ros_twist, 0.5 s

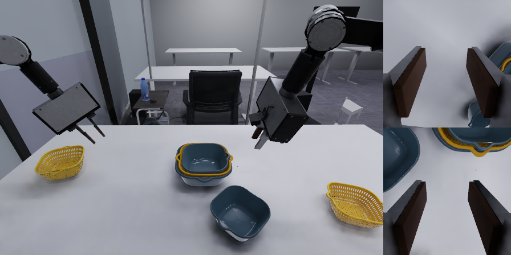R 567 -183 245, 29 16 -94, 96 -1 29, 30. L 637 320 215, 15 -36 -92, 60 -71 37, 30. Base. Camera 129 -1 537, 87 1 -49, 1 -100 -1

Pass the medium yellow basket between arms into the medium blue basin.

right_twist: {linear: {x: 0.000, y: 0.000, z: 0.000}, angular: {x: 0.00, y: 0.00, z: 0.00}}
right_gripper: {position: 0.030}
left_twist: {linear: {x: 0.028, y: 0.482, z: -0.170}, angular: {x: 0.40, y: -0.28, z: -0.09}}
left_gripper: {position: 0.030}
cmd_vel: {linear: {x: 0.000, y: 0.000}, angular: {z: 0.004}}
